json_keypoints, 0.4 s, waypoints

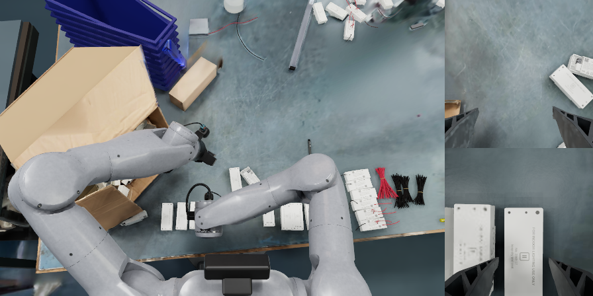R 250 63 53, 20 0 -98, 1 -100 0, 42. L 419 87 213, 28 -20 -94, -57 -82 0, 61. Camera 50 34 1220, 36 -1 -93, 0 -100 1
{"right": {"points": [225.0, 62.4, 170.2, 249.3, 93.7, 52.7, 249.9, 31.4, 52.7]}, "left": {"points": [385.4, 110.3, 325.4, 396.3, 53.3, 212.9, 442.6, 119.7, 212.9]}}

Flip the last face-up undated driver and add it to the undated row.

{"right": {"points": [241.6, 23.7, 207.8, 265.2, 57.5, 91.0, 271.1, -4.1, 90.7]}, "left": {"points": [385.5, 110.1, 325.5, 396.1, 53.2, 212.8, 442.8, 119.8, 212.9]}}
